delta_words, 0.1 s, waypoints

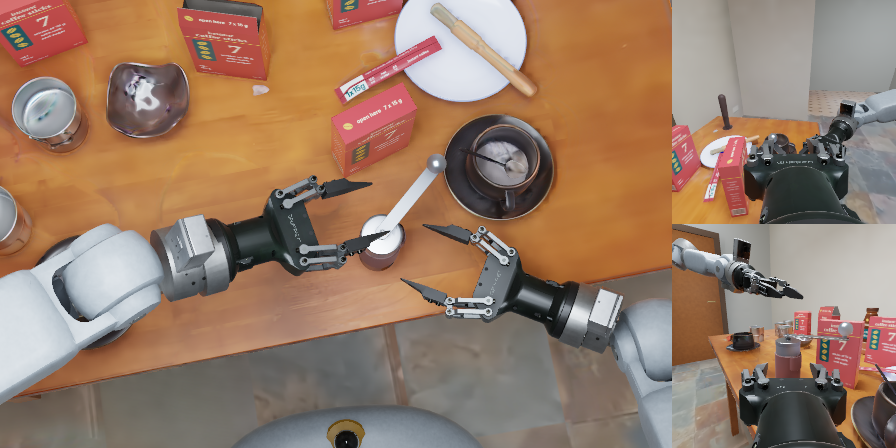R 100 1181 221, -92 12 38, 38 0 92, 70. L 41 1064 250, 89 31 32, 34 0 -94, 56. Camera 1273, 0 98 21, 100 0 0

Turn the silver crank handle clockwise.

R right 4 up 1 near 2 tipaway 1 open 1 L down 1 away 1 tipaway 0 open 1
